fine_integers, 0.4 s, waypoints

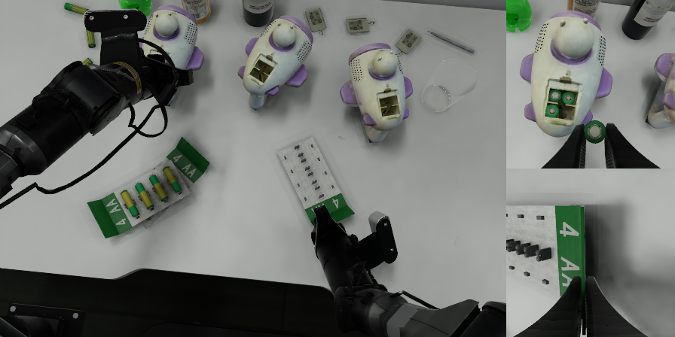R 236 -137 26, 62 18 -76, -66 -41 -63, 1. L 411 148 198, 58 -12 -81, 5 -98 18, 13. Camera 101 -30 863, 25 3 -97, 12 -99 0
23639,-13703,2560,-21921,13087,-6363,136,41117,14803,19780,28396,1465,8976,1251

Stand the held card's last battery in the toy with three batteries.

23562,-14093,2317,-21975,13174,-6384,0,42415,16422,18596,29742,-1181,9618,0
